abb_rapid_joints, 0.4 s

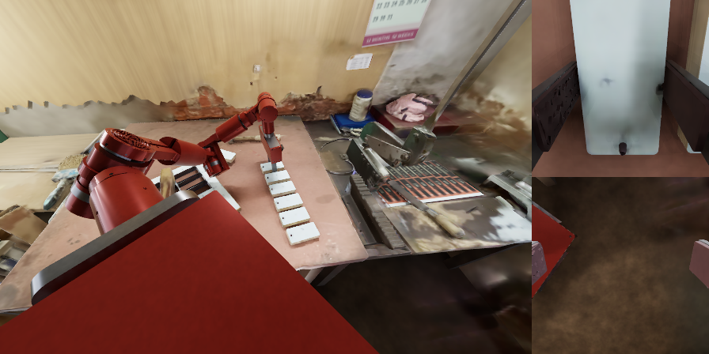R joints 165 -53 -104 -110 85 149 18, 369 -404 144, 22 4 -97, 61 -79 10, 94. L joints -129 -65 120 -102 -43 115 -9, 516 425 17, 10 -5 -99, -48 -88 0, 52. Torso joints 578. Base. Head 46 47. Camera 95 42 559, 48 48 -74, 71 -70 1
T_ROB_R: MoveAbsJ [165.4,-53.0,-104.1,-110.5,85.2,148.7,17.9], vmax, fine, tool0;
T_ROB_R: g_MoveTo 93.9;
T_ROB_L: MoveAbsJ [-129.1,-64.7,119.6,-102.0,-43.2,115.0,-8.8], vmax, fine, tool0;
T_ROB_L: g_MoveTo 51.7;
Set_torso [577.8];
Set_base [0.0,0.0,0.0];
Set_head [45.7,47.0];

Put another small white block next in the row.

T_ROB_L: MoveAbsJ [-129.2,-64.7,119.6,-102.0,-43.2,114.9,-8.8], vmax, fine, tool0;
T_ROB_L: g_MoveTo 59.2;
